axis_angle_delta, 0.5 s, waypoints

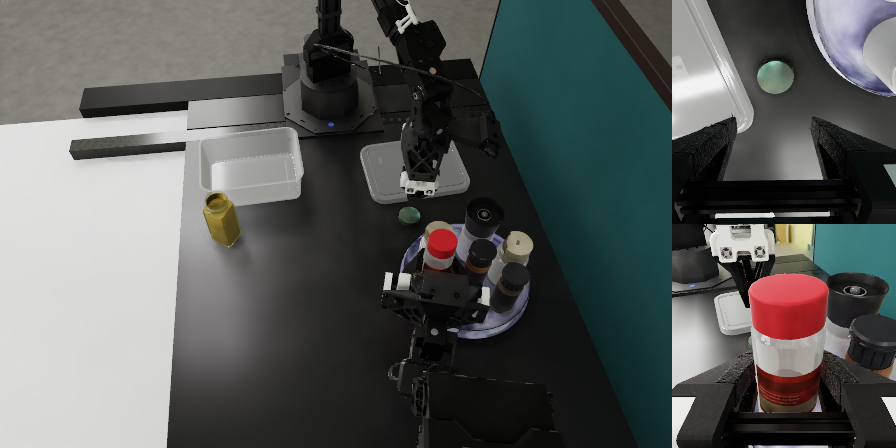R 113 -39 111, 29 95 -10, 96 -29 0, 38. L 113 124 98, -1 -1 -100, -22 -98 1, 58. Camera -98 -466 815, 7 59 -81, 99 -12 0

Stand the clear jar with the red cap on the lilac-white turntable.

right position: 0.4 0.1 -3.2; rotation: -0.94 -0.15 -0.31 1.7; gripper: 2.8
left position: 0.3 0.0 -2.1; rotation: 0.24 -0.03 0.97 2.1; gripper: 5.9
